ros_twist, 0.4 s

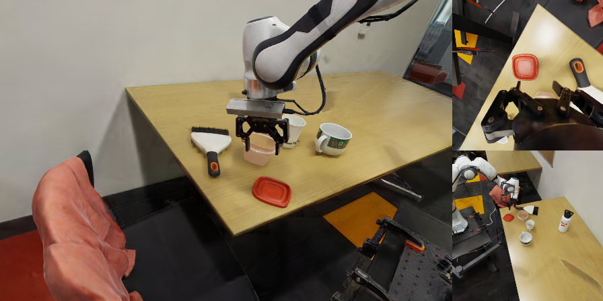R 555 -72 115, -24 -8 -97, 92 29 -26, 82. Camera 257 552 544, 47 -69 -55, -75 -64 16

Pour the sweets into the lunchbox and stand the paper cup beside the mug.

twist: {linear: {x: -0.019, y: -0.250, z: 0.042}, angular: {x: 0.60, y: -0.37, z: -0.92}}
gripper: {position: 0.087}
